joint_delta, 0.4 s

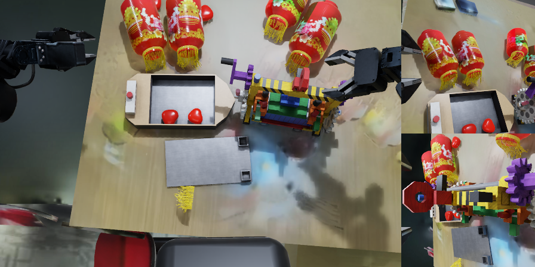R joints -64 -67 72 -90 139 -14 -61, 495 -268 309, 12 71 -70, -99 16 -1, 69. L joints -47 58 -50 -85 4 3 -55, 577 284 293, 43 -50 -75, -87 1 -50, 32. Camera 155 20 1162, 24 0 -97, 0 -100 0

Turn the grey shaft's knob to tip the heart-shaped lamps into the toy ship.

R488479492500495503477501 L500500500500500500500501
